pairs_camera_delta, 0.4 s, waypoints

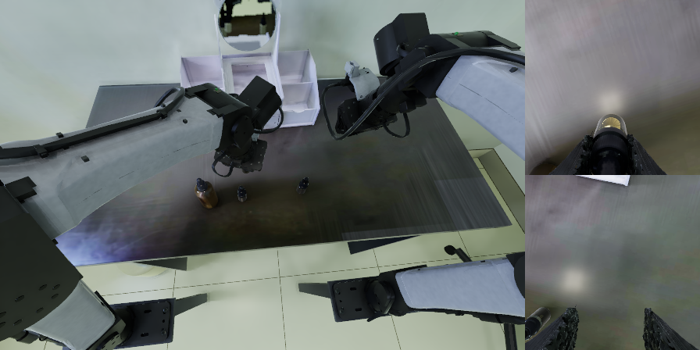R 200 -115 510, -14 12 98, 95 -25 17, 44. L -43 -35 539, 3 18 98, 97 23 -7, 23. Camera 568, 4 -44 -90

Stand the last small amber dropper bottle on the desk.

R: position x=+0 y=+0 z=+0 rotation rx=+0.0 ry=+0.1 rz=+0.0 grip=+1 | L: position x=+46 y=+31 z=-9 rotation rx=+3.7 ry=+0.3 rz=-2.0 grip=-7
